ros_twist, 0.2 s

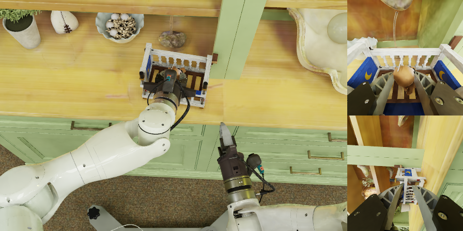R 463 -165 90, 98 18 -1, 0 -4 -100, 22. L 637 -28 98, 86 -15 -48, -18 -98 -1, 31. Camera 85 -26 1048, 40 0 -92, 0 -100 0

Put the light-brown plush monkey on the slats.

right_twist: {linear: {x: -0.008, y: 0.001, z: 0.011}, angular: {x: 0.20, y: -0.01, z: -0.03}}
right_gripper: {position: 0.039}
left_twist: {linear: {x: 0.000, y: 0.000, z: 0.000}, angular: {x: 0.00, y: 0.04, z: 0.00}}
left_gripper: {position: 0.062}
